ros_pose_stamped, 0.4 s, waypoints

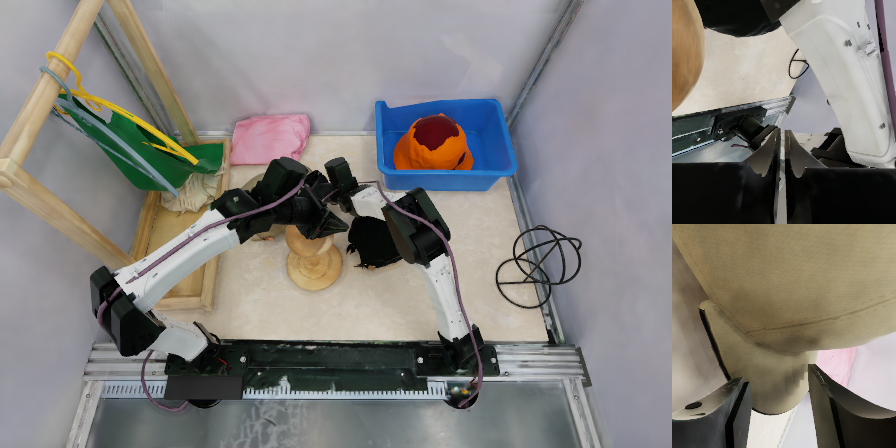R 499 84 54, 30 82 -49, 32 40 86, 42. L 242 -29 272, 35 -65 -68, 40 -55 73, 0. Camera -166 -38 983, 50 2 -87, 1 -100 -2
right_pose: {position: {x: 0.4989, y: 0.0839, z: 0.0545}, orientation: {x: 0.219, y: 0.836, z: 0.502, w: 0.047}}
right_gripper: {position: 0.0424}
left_pose: {position: {x: 0.2420, y: -0.0286, z: 0.2722}, orientation: {x: 0.876, y: 0.264, z: 0.081, w: 0.395}}
left_gripper: {position: 0.0000}

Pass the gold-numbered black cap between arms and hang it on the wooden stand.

right_pose: {position: {x: 0.5031, y: 0.0356, z: 0.0392}, orientation: {x: 0.226, y: 0.866, z: 0.445, w: 0.031}}
right_gripper: {position: 0.0441}
